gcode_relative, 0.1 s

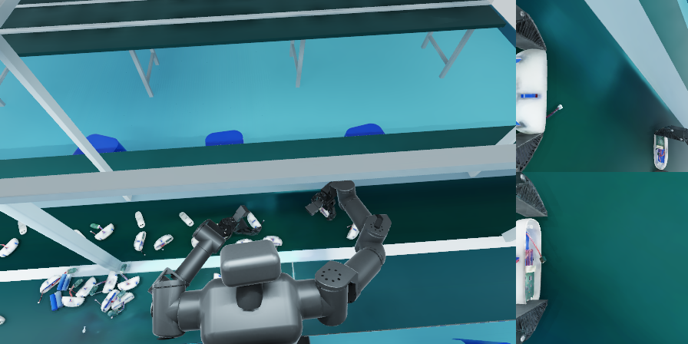R 495 -366 0, 0 0 -100, 83 56 0, 96. L 466 -29 7, 39 -66 -65, -86 -51 0, 96. Camera -124 -33 1388, 54 -2 -84, -6 -100 -2

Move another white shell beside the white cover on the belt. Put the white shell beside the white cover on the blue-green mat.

T1 G91 G1 X0.1 Y-0.3 Z0.0 A0.0 B0.0 C0.0 S81.1
T2 G91 G1 X0.0 Y0.0 Z0.0 A0.0 B0.0 C0.0 S81.1
